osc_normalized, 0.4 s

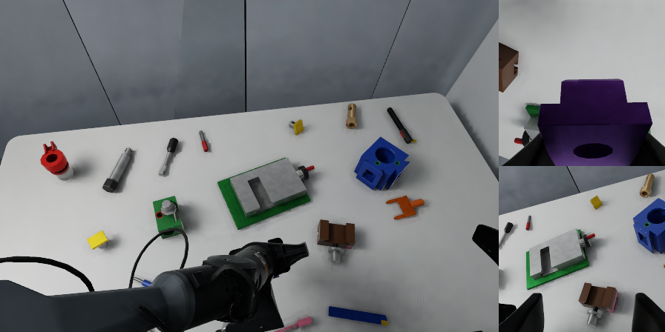R 125 -271 323, 82 26 -51, 6 -93 -37, 52. L 212 -9 109, 43 -30 -85, -2 94 -34, 43. Camera 10 48 710, 55 -8 -83, -14 -99 0

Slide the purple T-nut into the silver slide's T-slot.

[0.036, 0.213, 0.100, 0.377, 0.184, 0.063, -0.03, 0.013, -0.057, 0.200, -0.406, 0.131, 0.136, 1.00]
